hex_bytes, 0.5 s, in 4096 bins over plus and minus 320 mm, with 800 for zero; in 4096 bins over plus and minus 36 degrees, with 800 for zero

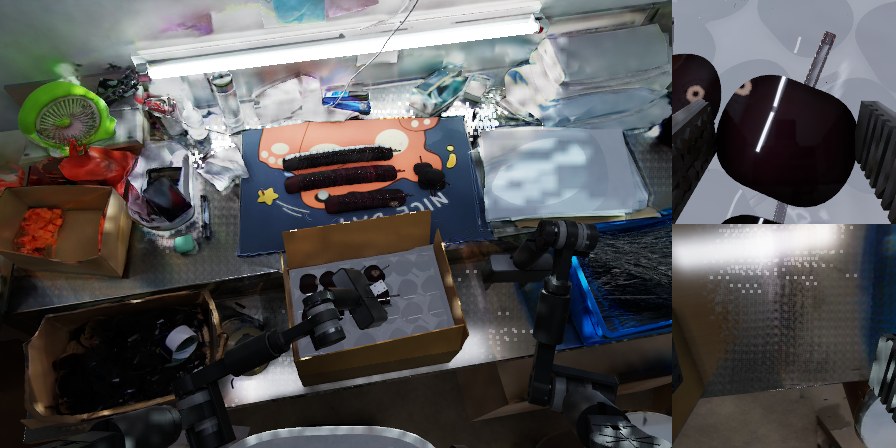R 407 1141 433, 0 100 0, 100 0 1, 80. L 91 1142 401, 51 80 30, 48 2 -88, 58. Camera 1314, -1 88 47, 100 2 0

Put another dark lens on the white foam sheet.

8008008008008008000007EE8128048017E37D55DB
